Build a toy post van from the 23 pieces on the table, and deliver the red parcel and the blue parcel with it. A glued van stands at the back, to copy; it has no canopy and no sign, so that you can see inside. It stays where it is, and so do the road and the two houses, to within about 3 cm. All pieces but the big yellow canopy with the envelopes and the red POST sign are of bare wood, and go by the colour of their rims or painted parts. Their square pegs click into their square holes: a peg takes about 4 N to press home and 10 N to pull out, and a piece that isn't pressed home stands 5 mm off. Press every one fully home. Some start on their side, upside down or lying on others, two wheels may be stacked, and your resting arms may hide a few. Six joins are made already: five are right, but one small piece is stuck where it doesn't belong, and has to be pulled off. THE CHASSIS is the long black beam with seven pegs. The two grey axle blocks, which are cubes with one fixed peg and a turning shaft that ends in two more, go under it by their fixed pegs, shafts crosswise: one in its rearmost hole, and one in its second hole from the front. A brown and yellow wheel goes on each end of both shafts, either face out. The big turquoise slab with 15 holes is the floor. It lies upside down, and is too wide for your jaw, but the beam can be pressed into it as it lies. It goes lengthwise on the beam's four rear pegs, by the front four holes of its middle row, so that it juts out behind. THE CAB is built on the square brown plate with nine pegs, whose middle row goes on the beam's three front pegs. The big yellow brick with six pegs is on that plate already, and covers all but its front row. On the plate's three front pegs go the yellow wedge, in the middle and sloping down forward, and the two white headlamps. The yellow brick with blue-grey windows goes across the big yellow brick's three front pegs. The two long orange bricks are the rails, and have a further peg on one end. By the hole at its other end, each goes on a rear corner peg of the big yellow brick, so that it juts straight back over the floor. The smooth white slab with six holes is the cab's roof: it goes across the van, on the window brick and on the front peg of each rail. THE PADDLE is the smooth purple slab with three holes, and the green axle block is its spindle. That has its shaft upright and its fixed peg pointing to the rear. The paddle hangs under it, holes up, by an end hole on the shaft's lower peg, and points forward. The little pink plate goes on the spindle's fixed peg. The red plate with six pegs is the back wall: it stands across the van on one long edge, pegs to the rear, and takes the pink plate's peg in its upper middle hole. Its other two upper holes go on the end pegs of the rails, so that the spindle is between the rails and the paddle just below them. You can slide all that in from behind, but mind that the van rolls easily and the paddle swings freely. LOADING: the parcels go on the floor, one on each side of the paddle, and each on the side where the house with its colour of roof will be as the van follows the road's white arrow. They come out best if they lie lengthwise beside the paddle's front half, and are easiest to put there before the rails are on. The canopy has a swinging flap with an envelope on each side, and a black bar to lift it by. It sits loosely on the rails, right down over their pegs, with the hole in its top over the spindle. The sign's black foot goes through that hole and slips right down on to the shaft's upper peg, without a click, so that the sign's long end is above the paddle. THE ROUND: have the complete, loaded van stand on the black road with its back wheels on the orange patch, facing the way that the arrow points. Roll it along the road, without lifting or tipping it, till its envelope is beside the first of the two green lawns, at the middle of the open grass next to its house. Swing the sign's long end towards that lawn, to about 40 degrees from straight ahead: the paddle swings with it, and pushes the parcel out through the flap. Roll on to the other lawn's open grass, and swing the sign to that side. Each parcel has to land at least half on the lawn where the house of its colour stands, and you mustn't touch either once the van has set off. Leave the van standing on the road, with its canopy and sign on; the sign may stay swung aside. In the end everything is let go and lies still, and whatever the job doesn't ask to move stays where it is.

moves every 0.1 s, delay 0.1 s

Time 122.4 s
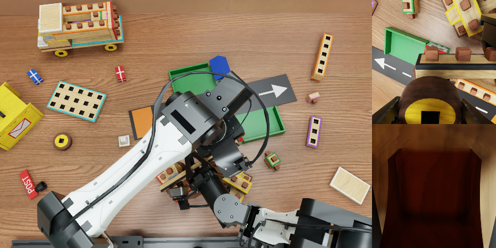C570 R505689301451509587463408488028 L525670302534593513418536456051

L500494503
L501495504
L501495504
L502495503
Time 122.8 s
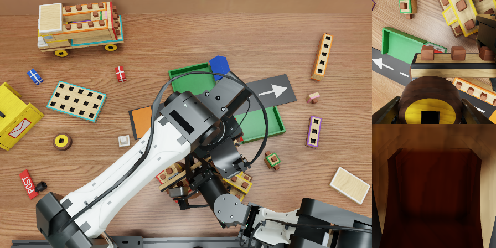C570 R505689301451509587464408488028 L525669302534593513418536456051

L502495503
L502495503
L502495503
L502496502
L501498501
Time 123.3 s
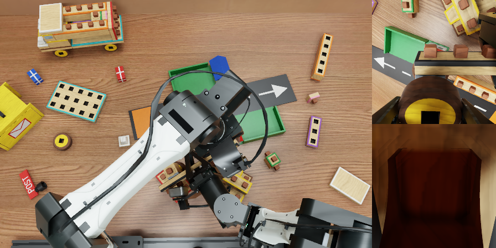C570 R505689301451509587464407489028 L525668302535593514418537456051

hold
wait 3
L499503502
L499505503
L500506503
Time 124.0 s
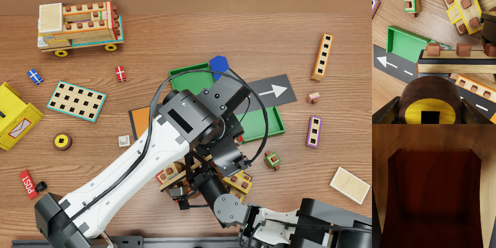C570 R505689301451509587464407489028 L525668303535593514418538456051

L501507502
L501508501
L501507501
L500508501
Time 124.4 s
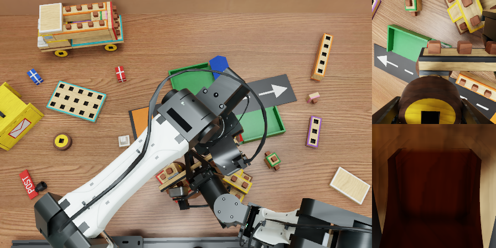C570 R505689301451509587464407489028 L525668303535592515418538457051

L500508501
L500508500
L500508499
L499509499
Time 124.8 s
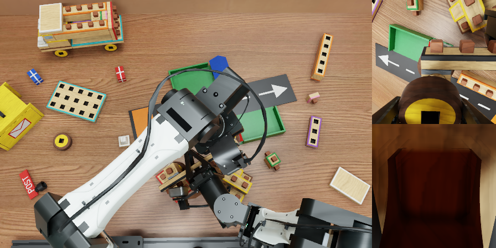C570 R505689301451509587464407489028 L525668304536592515419539457051

L499508499
L500506499
L500504500
L500502500
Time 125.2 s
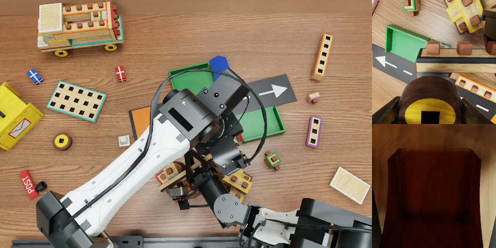C570 R505689301451509587464407489028 L525669303535593514418537456051

hold
hold
hold
L501500498
L502499497
L502499497
L502499498
L501499498
L501499499
hold
L501499498
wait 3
L501500499
hold
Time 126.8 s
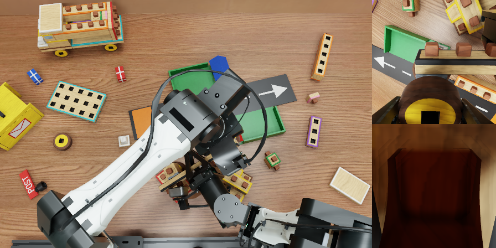C570 R505689301451509587464407489028 L525670303535593514418537456051

L500501500
L500502501
L500502500
L500502500
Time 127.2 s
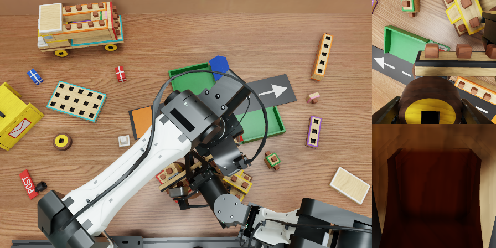C570 R505689301451509587464408489028 L526670303535593514418537456051

L501501502
L502500503
L503500501
L503500498
L501501497
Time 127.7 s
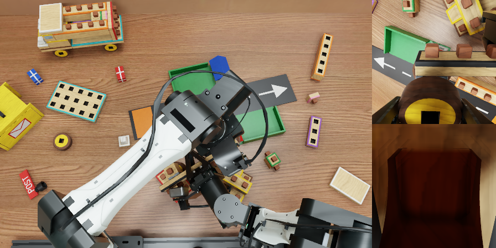C570 R505689300451509587464407489027 L526670303535593514418537456051

L498502497
L496502499
L494501501
R499498501 L496499503
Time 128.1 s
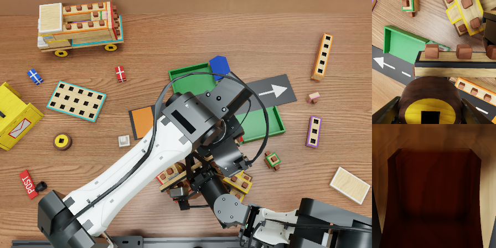C570 R505689300451509587464407490027 L526671303534593514418537456051

R499498501 L499498504
R499498500 L501498503
L504497502
L502499501
L500501500
hold
L499502501
L499502501
L499502501
L499502501
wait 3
L500502499
L500502499
L500502499
L500502499
L500502499
L500500500
L500499500499500499490
L498495500
L497492499
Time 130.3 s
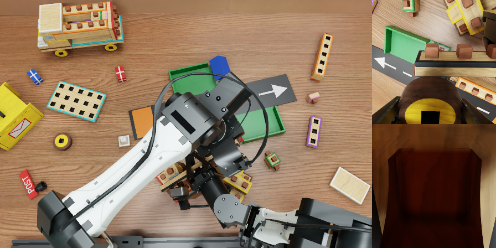C570 R505689301451509587463408489028 L526671303535593514418538456051

L498490497
L499489496
L500486495
L501485493
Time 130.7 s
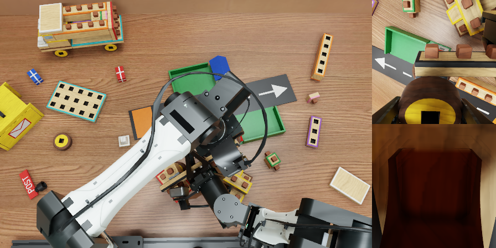C570 R505689301451509587462408489028 L526670303535593514418537456051

L501487496
L502489498
L502491500
L501494502
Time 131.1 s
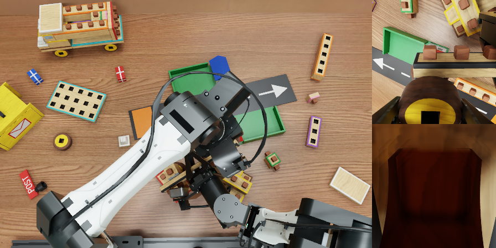C570 R505689300450509586462408488028 L525670302535593513418537456051

L500494502
L500494501
L501494501
L501494500
L501494500
L501494500
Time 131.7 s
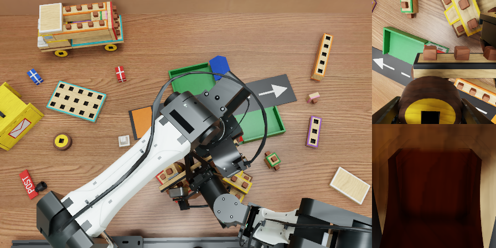C570 R505689300450509586464408489028 L525670302535593513418537456051

L501494501
L501494501
L501495500
L501495500
L501495501
L501495501
L501495501
L501496501
R501502500 L500497501
R501503500 L500498501
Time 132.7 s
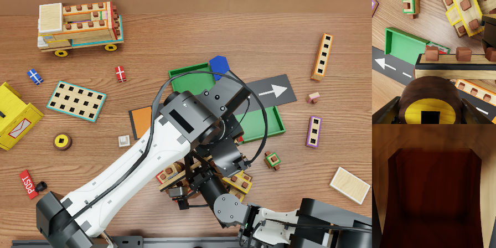C570 R504688301450508586464407488028 L526670302535593513418537456051

R501503500 L500498501
R501503500 L500498500
R501503500
R501503499
R501503499
R501503500 L498495498501500501490
R501503500 L498490496501499502490
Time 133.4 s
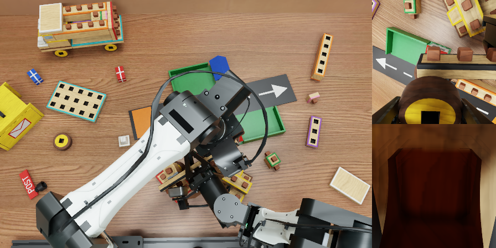C570 R504688301450508586464407488028 L526669302535593513419537456051

R501503499 L498493499
R501503499 L499499503
R501503500 L498504504
R501503500 L498504503
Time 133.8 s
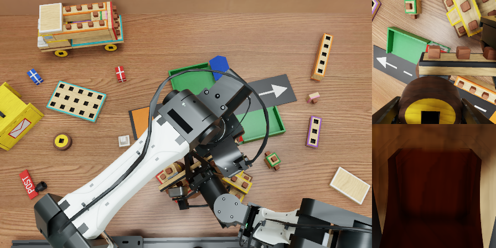C570 R504688301450508586464407488028 L525667302535593514419537455051

R501503500 L498504502
R501503500 L499504502
R501503500 L499504502
R501503499 L499504502
R501502499 L499504502
R501502500 L499504502
R501502500 L499504501
R501502500 L499505500
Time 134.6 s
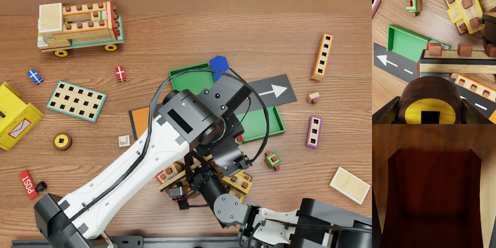C570 R504688301450508586464407488028 L525667303535593515419538455051

R501502499 L499505499
R501502500 L499504499
L499503499
hold
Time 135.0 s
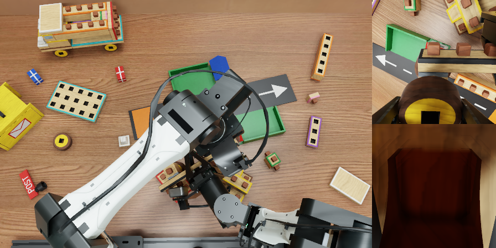C570 R505688301450508586464407488028 L525668303534593515419537455051

hold
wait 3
L500501502
L499503504
L500504504
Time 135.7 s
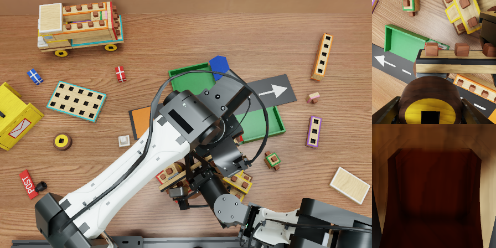C570 R505688301450508586464407488028 L525668303534593515418537456051

L500505503
L499504502
L499503502
L499503502
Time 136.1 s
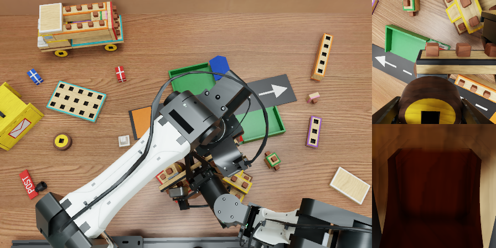C570 R505689301450508586464407488028 L525669303534593515418537456051

L499502503
L499502502
L500502502
hold
hold
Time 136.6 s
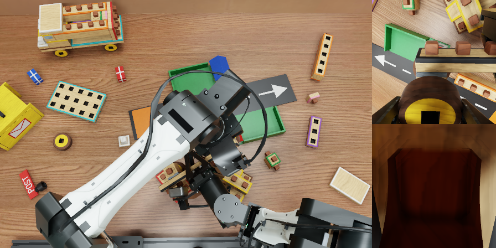C570 R505689300450509586464407488028 L525669303534593515418537456051

hold
hold
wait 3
L500499499500500499490
hold
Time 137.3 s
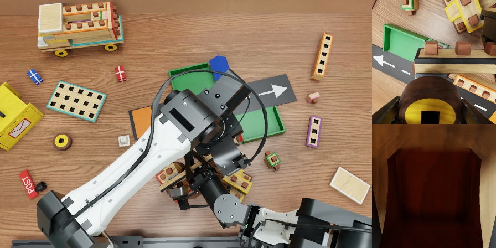C570 R505689300450509586464407488027 L525669303534593514418537456051

hold
hold
hold
hold
L499498500
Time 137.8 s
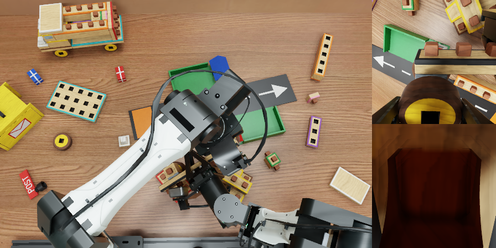C570 R505689300450509586464407488027 L525670303534593514418537456051

L500497500
L500497500
L500497500
L500497500
L500497500
L500498500
L500497500
L500498500
L501499500
hold
L501500500
L501501500
L501502500
L503502499
L504501498
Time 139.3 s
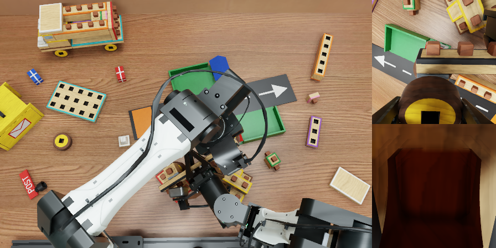C570 R505689300450509586464407488027 L525670304535593515419537456051

L502502496
L499503495
L497504497
L495504499
L498502502
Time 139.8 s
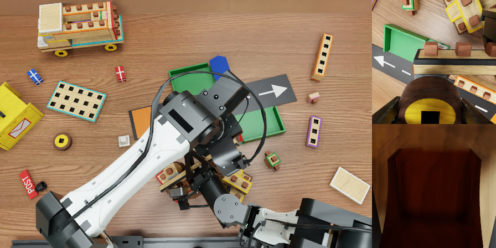C570 R505689300450509586464408488027 L525670303535593515419537456051

L500501504
L503500504
L506499503
L507499500
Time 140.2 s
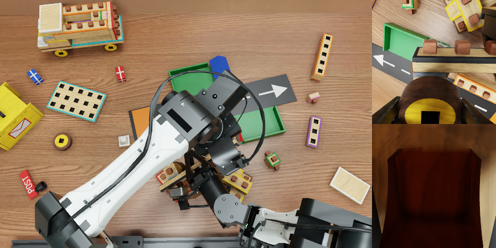C570 R505689300450509586464408488027 L525670304535593515419538455051

L507501497
L504504498
L501506500
L501506500
L502506499
L502506498
L502506498
L502506498
L502506498
L501506499
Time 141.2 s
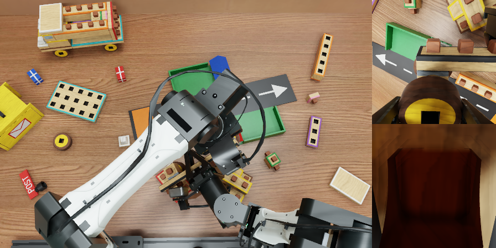C570 R505689300450509586464408488027 L525670304535592515419538456051

L501505499
L501504499
L501504499
L501504499
L501504500
L501503500
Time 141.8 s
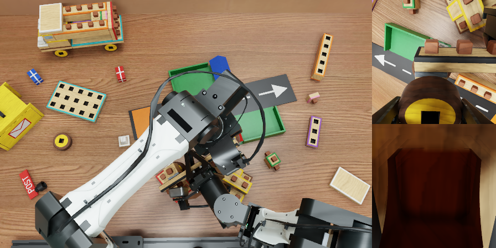C570 R505689300450509586464407489027 L525670304535592515419538456051

L501503500
L500503500
L501502500
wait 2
R499498500
R499498500
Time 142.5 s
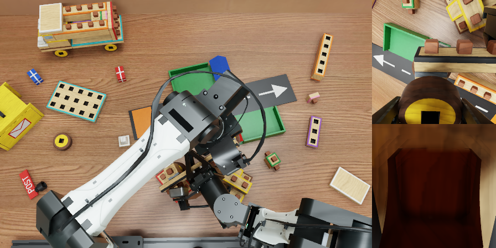C570 R505690300451510586464407490027 L525671304534593515419537455051

R499498500
R499498500 L500500500499501500490
R499498500 L500499500
R499498500 L499495500
R499497500 L497492499
R500497500 L499489498
R500497500 L500487496
R499497500 L502486494
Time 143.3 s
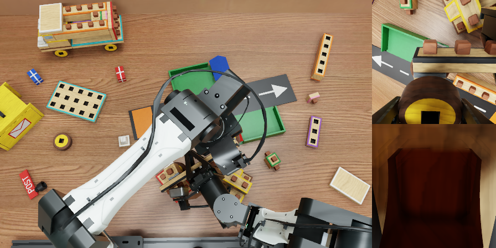C570 R505690300451510586462408489027 L525671303533593513418535455051

R499497500 L504485492
R500498501 L504484494
R500498500 L502486498502500497490
L500489503502499497490
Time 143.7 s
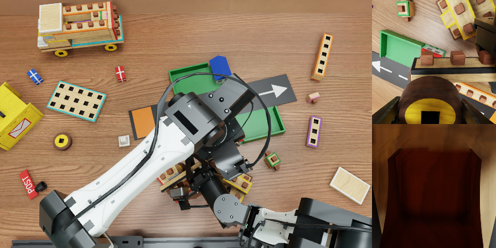C570 R505689300451509586462408488027 L526671300532594511417534456051

L499491505502499497490
L499494507502499497490
L499494507502499497490
L499494506502499497490
L499494505
L499495505
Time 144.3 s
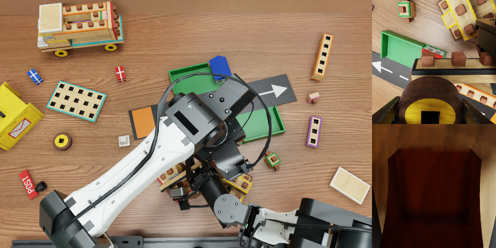C570 R505689300451509587464407489027 L526670301533594512417535456051

L498495505
L498495505
L497495504
L497496502
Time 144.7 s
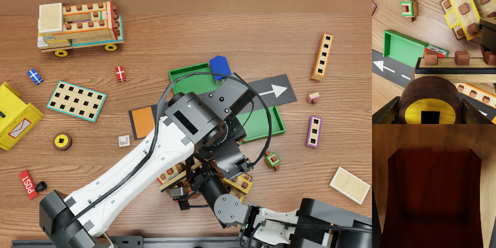C570 R505689300451509587464407489027 L526670301534593512418536456051

L497496501
L498496500
L498497500
L498497500
L499497499
L499497499
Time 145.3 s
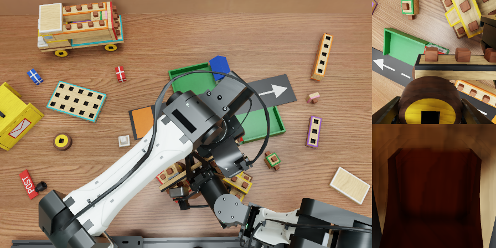C570 R505689300451509587464407488027 L526670302534593513418536455051

L499497499
L500497499
L500499500
hold
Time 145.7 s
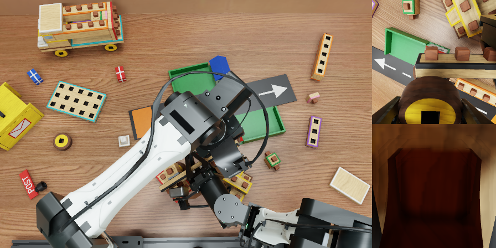C570 R505689300451509587464407488027 L526669302535593513418537456051

hold
L499500502
L497500504501500501490
L498501505
L499501505
L500501504
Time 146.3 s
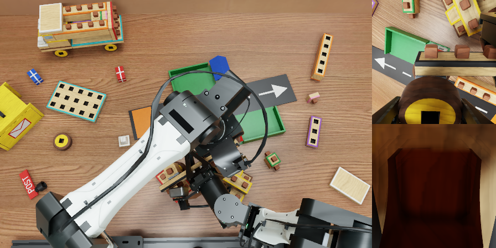C570 R505689300451509587464408488027 L525669302535593513418537456051

L500501504
L500501503
L500501503
L500501503
L500501503
L500501503
L501501502
L501501502
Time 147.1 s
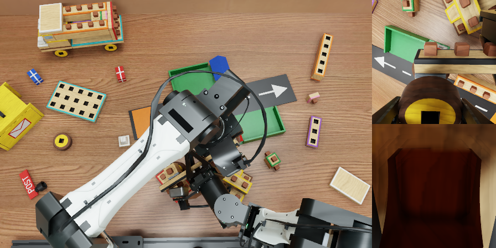C570 R505689300451509587464408488027 L525669303534593514418537456051

L501501501
L502501501
hold
hold
hold
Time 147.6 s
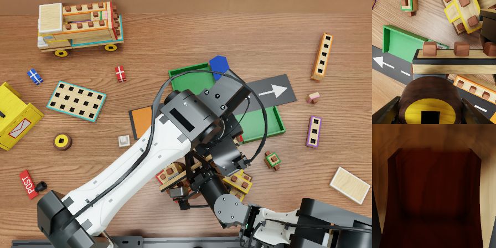C570 R505689300451509587464408488027 L525670303534593514418536456051

L501498501
hold
hold
hold
